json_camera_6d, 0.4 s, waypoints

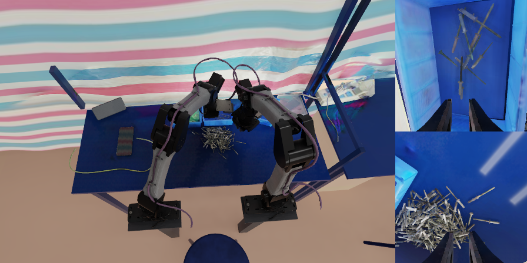R 185 -14 998, -7 46 88, 65 69 -31, 13. L 73 -90 1092, 19 26 95, 1 96 -27, 14. Camera 973, -2 -48 -88
{"right": {"position": [0.185, -0.014, 0.998], "rotation": [0.756, -0.553, 0.349, 0.651, 0.692, -0.313], "gripper": 0.013}, "left": {"position": [0.073, -0.090, 1.092], "rotation": [0.983, -0.060, -0.176, 0.011, 0.964, -0.267], "gripper": 0.014}}

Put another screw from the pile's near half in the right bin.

{"right": {"position": [0.166, 0.032, 1.015], "rotation": [0.754, -0.510, 0.413, 0.649, 0.672, -0.356], "gripper": 0.013}, "left": {"position": [0.043, -0.096, 1.033], "rotation": [0.981, 0.054, -0.187, -0.101, 0.962, -0.255], "gripper": 0.015}}
